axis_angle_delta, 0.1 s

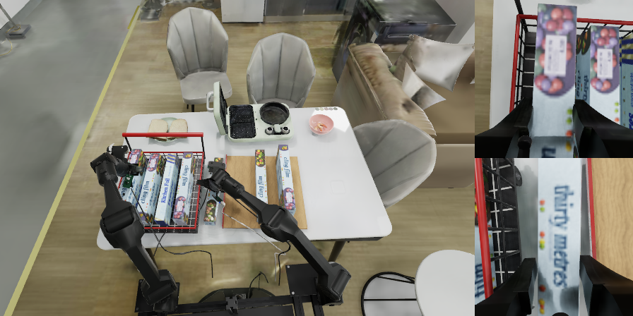R 412 127 67, 35 19 -92, -6 -97 -23, 43. L 451 475 158, 41 -1 -91, -4 -100 -1, 37. Camera -118 30 1055, 57 -1 -82, -4 -100 -1

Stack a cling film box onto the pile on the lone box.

right position: 0.0 -0.1 0.3; rotation: -0.03 -0.78 -0.62 0.7; gripper: 2.2
left position: 0.0 0.0 0.0; rotation: 0.81 0.56 -0.15 0.1; gripper: 2.2
